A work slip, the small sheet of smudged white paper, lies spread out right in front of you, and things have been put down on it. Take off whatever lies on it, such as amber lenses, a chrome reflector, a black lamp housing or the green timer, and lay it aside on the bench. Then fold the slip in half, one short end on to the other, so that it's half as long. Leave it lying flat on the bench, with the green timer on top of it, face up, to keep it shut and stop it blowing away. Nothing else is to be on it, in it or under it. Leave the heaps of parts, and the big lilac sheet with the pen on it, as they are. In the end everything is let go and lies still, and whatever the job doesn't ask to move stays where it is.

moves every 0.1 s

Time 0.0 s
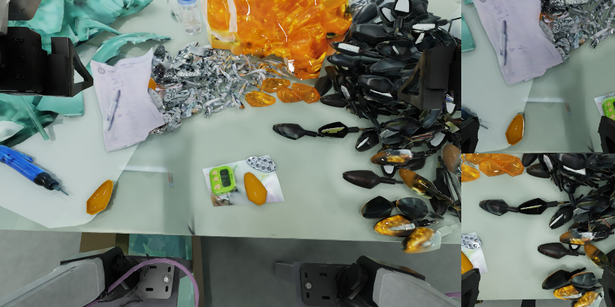C566 R573566304502590544600499496090 L435562309501588548600500497090

R490510497498498500486
R480521494495496499486
R465535490492492499492
R457540488492491498500
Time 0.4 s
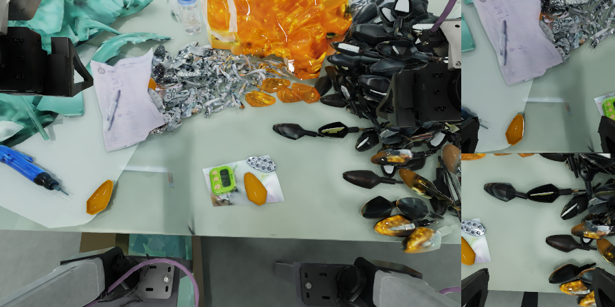C566 R564575301499593536600499505076 L435562309501588548600500497090

R455544488492491497500
R455545489493492497500
R456545491493493497500
R455545491493494497500
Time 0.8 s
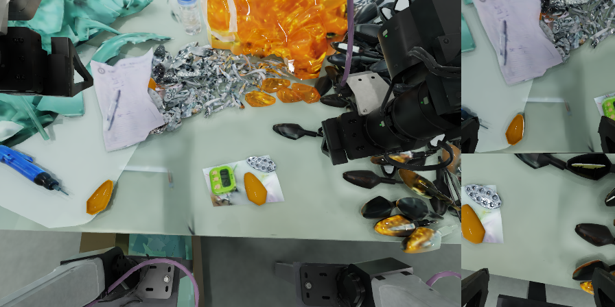C566 R548592294497597523598498521076 L435562309501588548600500497090

R455545492493494498500
R454549493492494498500
R453550493492495498500
R451550493492494498500
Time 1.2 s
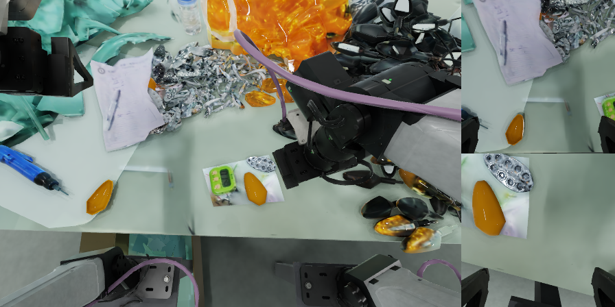C566 R532609289499600510594498533076 L435562309501588548600500497090

R452548493492494499500
R453547493492494499500
R462537494494496500500
R469528495495497501500
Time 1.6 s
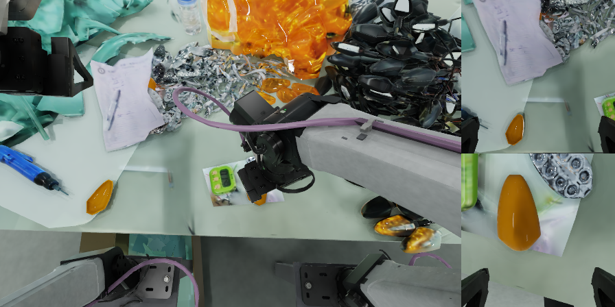C566 R519623287502600502591497542076 L435562309501588548600500497090

R482514497497500502500
R491506498
R496501499
R497500498
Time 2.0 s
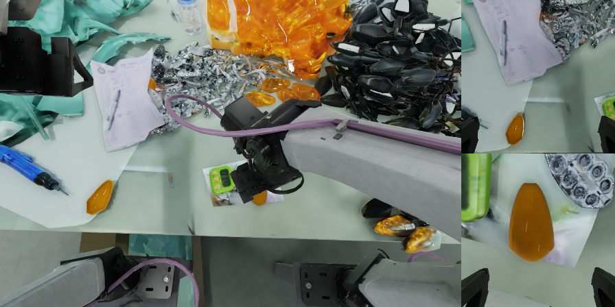C566 R516626287501600501591499542076 L435562309501588548600500497090

R498500497
R499500497
R499500497
R499500498
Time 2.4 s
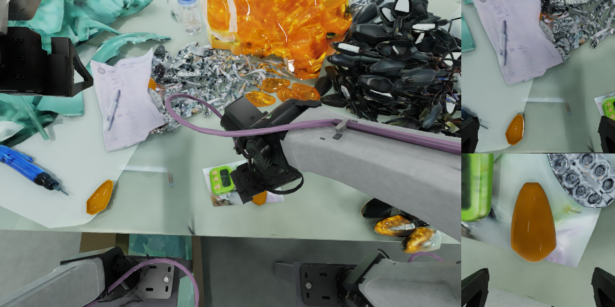C566 R515626287500600500591500541076 L435562309501588548600500497090

hold
hold
R500498499
R500498500
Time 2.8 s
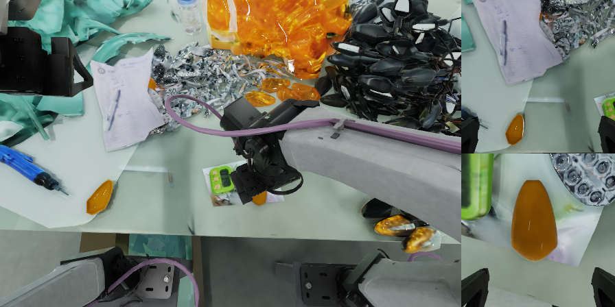C566 R515626286500600499591500541076 L435562309501588548600500497090

hold
hold
hold
hold
R496508500501504500500
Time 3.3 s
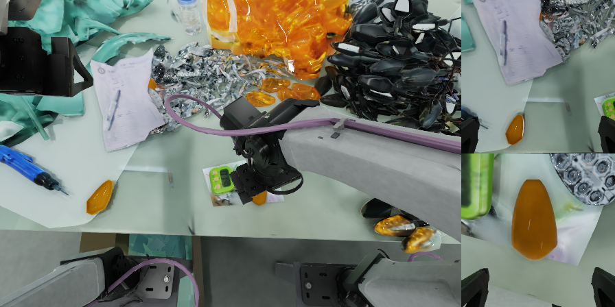C566 R515626286501600499591500541076 L435562309501588548600500497090

R493517500501509500500
R493527501501510500500
R496535501501509500500
R499532501501506500500
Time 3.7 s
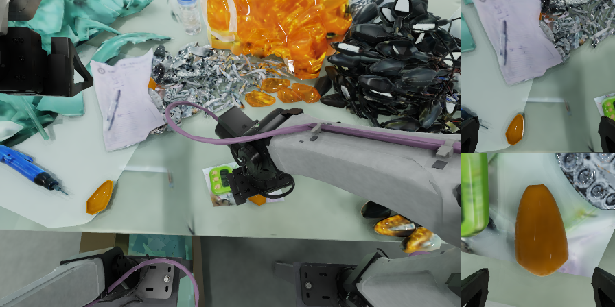C566 R514633286501600498594499534076 L435562309501588548600500497090

R499527502501504501500
R498520503502502502500
R499518502
R500513500
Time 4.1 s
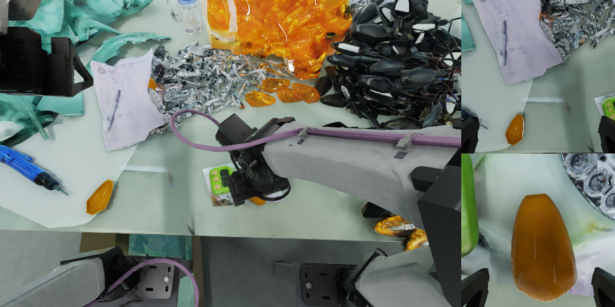C566 R513638286500600499595500532076 L435562309501588548600500497090

R501510500
R502507499
R503507498
R503507497
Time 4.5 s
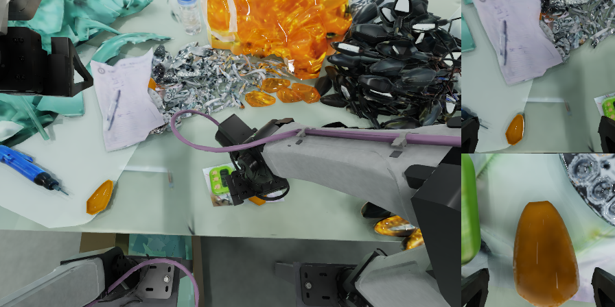C566 R512639287499600500595500532076 L435562309501588548600500497090

R504507496
R503505497
R502503499
hold
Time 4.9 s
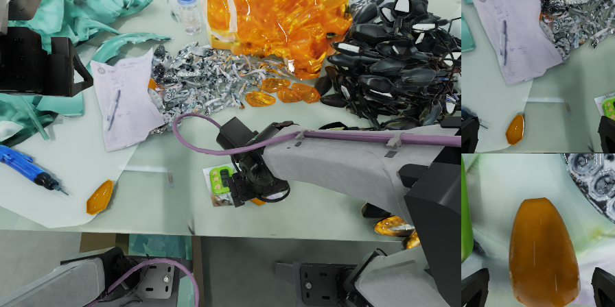C566 R513640286500600500595500532076 L435562309501588548600500497090

hold
hold
hold
hold
R501500499500500499465 L500500500500500500494
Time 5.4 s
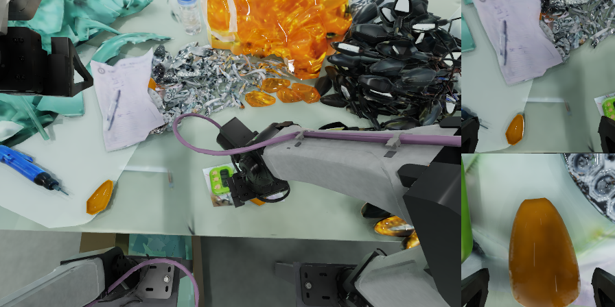C566 R513640286500600500595500532067 L435562309501588548600500497089

R501500499500500499465 L500500500500500500494
R500500499500500500482
R500500500500500500491
R500500500500500500491
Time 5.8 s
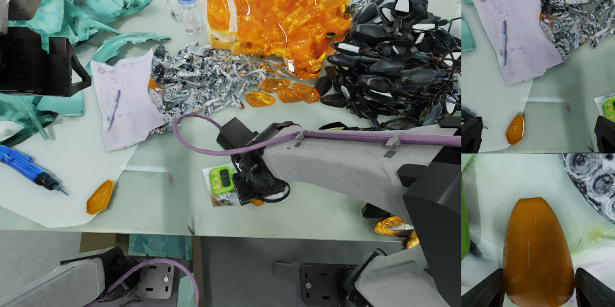C566 R513640286500600500595500532051 L435562309501588548600500497084

R500500500500500500491
R500485500 L509511497498499500500
R500470500 L519522495495498500500
R517461505500498500490 L533537490491497500500
R532454512501496501490 L539544488490494500500
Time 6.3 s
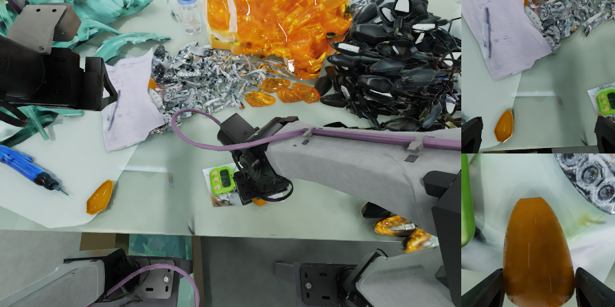C566 R515635286500600499595500532051 L444571307504591540600499492084

R553465518501495501490 L540549487489491500500
R566478520501493500490 L539550488489488500500
R570489519500490500490 L538549490490487501500
R571494516500487499490 L539551492490486501500
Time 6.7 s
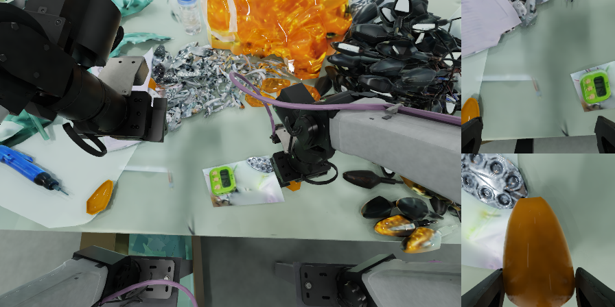C566 R537629293500600498596501528051 L460587301503596527600499494084

R561505515501485500490 L540555492489486501500
R551514514502484500490 L541555492488486501500
R529522510502485500490 L542555492488487501500
R513527509503488500490 L543554492489487501500
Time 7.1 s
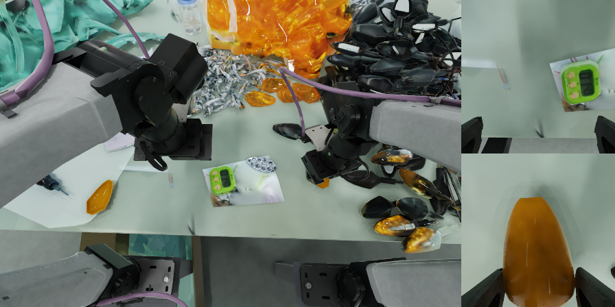C566 R553635295500600496594502535051 L475606298500599512600500500084

R502522509504491500490 L542554490489488500500
R500516510505494500490 L542552489489488499500
R500507512505495500490 L533541490490490499500
R500502510504496500490 L525531492492491499500
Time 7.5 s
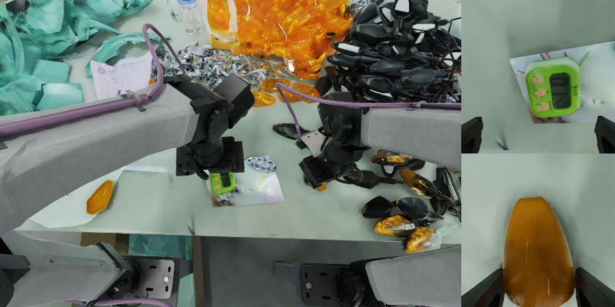C566 R553640296500600497592502539051 L489621295499600502600501506084

R500499508503497500490 L513516495495493500500
R501499506503498500490 L505507497497495500500
R501498505502498500490 L500502497498496501500
R501498504 L498501497498497502500
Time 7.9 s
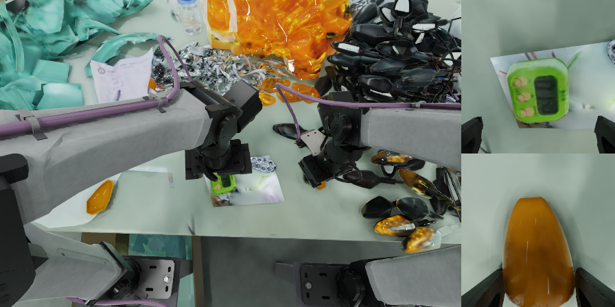C566 R553640297500600498592501540051 L492624295501600501599499510084

R500498503 L497501496497498502500
R500498503 L496501496497498502500
R500498503 L496501496497499502500
R500498503 L496501496498499502500
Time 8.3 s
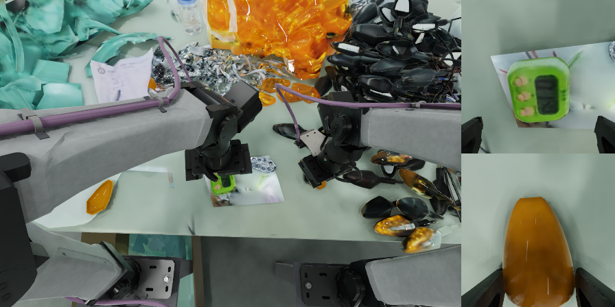C566 R553640297500600498591501542051 L491624295500600500599500511084

R500498503 L497500497
R500498503 L498500498
R500499503
R500499503
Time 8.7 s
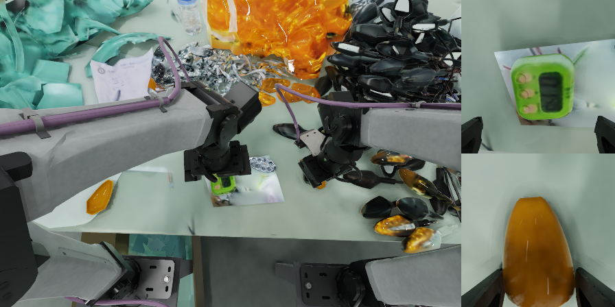C566 R553640297500600498591501542051 L491624294499600498599501512084

R500499503
R500499502
hold
hold
hold
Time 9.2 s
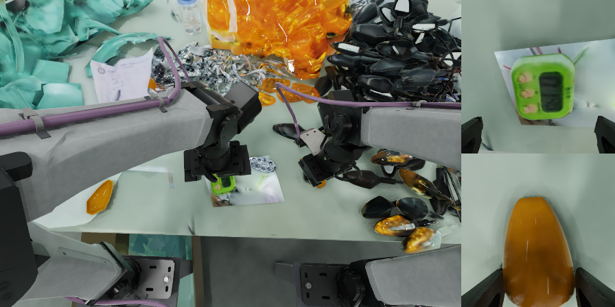C566 R553640297499600499591501542051 L491624294499600498599501512084

R500500500500500500526 L503511498500497500500
R500500500500500500526 L505523496500494500500
R500500500500500500517 L504532496500495500500
L502536496500496500500
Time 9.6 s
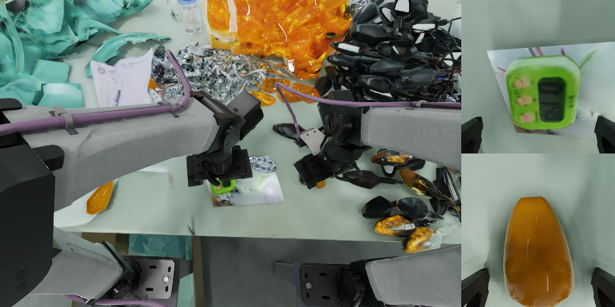C566 R553640297499600499591501542075 L491630293498600497599502516084

R500482500 L502529500
R500465500 L503522503502499498500
R500454499 L503514503
R500453494 L502509502
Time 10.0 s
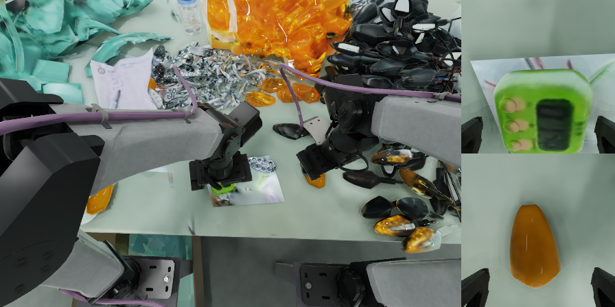C566 R552630301499600504591499542075 L492636293499600498598502517084

R501472487496500499500 L501506500
R501489484494500499500 L499505499
R502499484494500499500 L498505497
R501500489496500500500 L498505497
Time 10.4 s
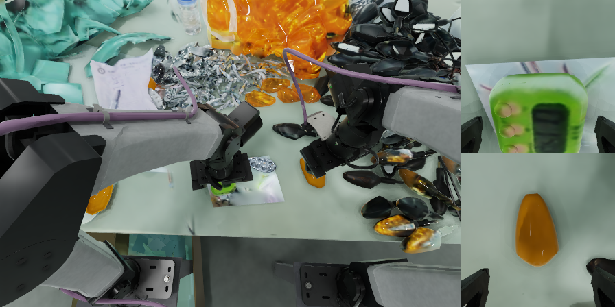C566 R552625299499600502591500542075 L492637294499600499598501517084

R501500492497500500500 L498504497
R500500493 L499502499
R500499494
R500499496
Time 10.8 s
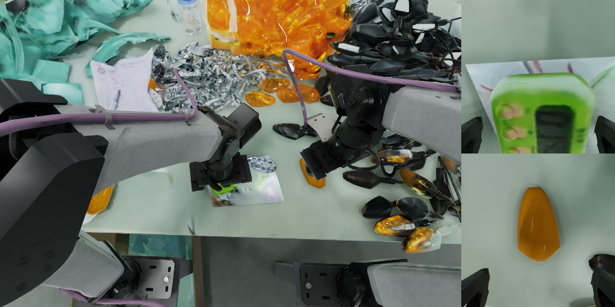C566 R553625298499600499591501542075 L492637293499600498598501517084

R501500498
R500500499
hold
hold
R500500499500500500485 L500500499500500501469
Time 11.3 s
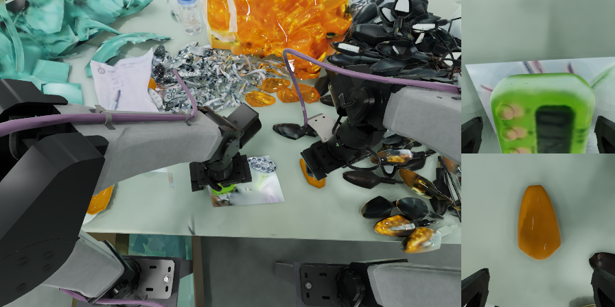C566 R553625298499600499591501542072 L492637293499600498598501517077

R501501499500500500485 L500500499500500500469
R500501499500500500492 L500500499500500501484
L500500500500500500491
L500500500500500500491
